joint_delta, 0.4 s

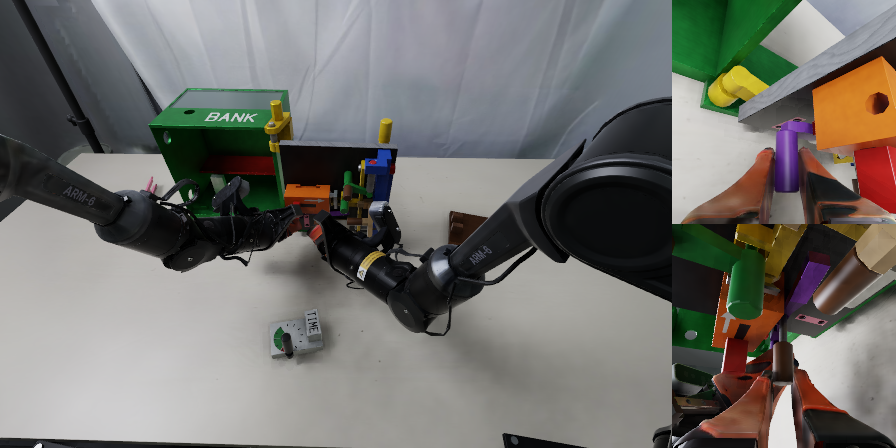R joints 43 120 -40 5 -58 74, 356 18 94, 75 61 -26, -1 -38 -93, 13. L joints -17 113 -44 28 -33 -69, 397 74 72, 65 -52 -54, -6 -75 65, 13. Camera -14 -12 481, 72 0 -70, 0 -100 0

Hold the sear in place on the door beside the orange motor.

R487501488486517501487 L500500500500501500487
